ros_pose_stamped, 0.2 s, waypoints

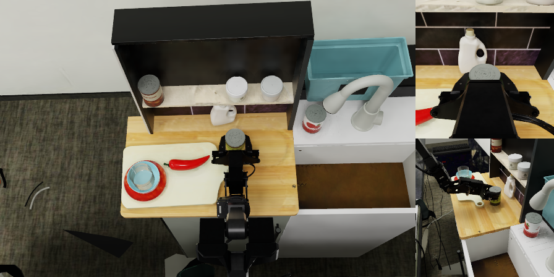R 362 3 47, 94 0 -33, 1 -100 1, 43. Camera -1 0 937, 39 7 -92, 1 -100 -7
pose: {position: {x: 0.3620, y: 0.0027, z: 0.0466}, orientation: {x: 0.815, y: 0.004, z: 0.579, w: 0.000}}
gripper: {position: 0.0432}

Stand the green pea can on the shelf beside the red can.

pose: {position: {x: 0.3614, y: 0.0009, z: 0.0506}, orientation: {x: 0.818, y: 0.004, z: 0.575, w: 0.000}}
gripper: {position: 0.0000}
